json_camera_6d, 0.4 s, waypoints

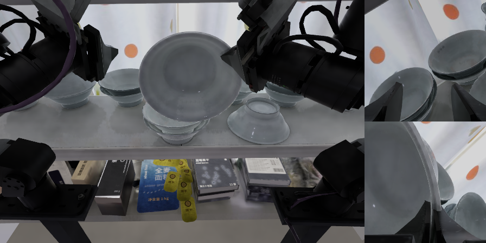R 82 -119 351, -67 -51 54, 62 -78 4, 3. L -158 -154 390, 46 -68 56, 84 55 -3, 41. Camera 408, -1 -81 -59
{"right": {"position": [0.082, -0.119, 0.351], "rotation": [-0.401, -0.360, -0.843, 0.621, -0.783, 0.039], "gripper": 0.003}, "left": {"position": [-0.158, -0.154, 0.390], "rotation": [0.291, -0.484, -0.825, 0.837, 0.546, -0.025], "gripper": 0.041}}

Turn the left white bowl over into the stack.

{"right": {"position": [0.082, -0.121, 0.349], "rotation": [-0.390, -0.359, -0.848, 0.624, -0.780, 0.044], "gripper": 0.000}, "left": {"position": [-0.128, -0.155, 0.310], "rotation": [0.280, -0.390, -0.877, 0.704, 0.705, -0.089], "gripper": 0.040}}
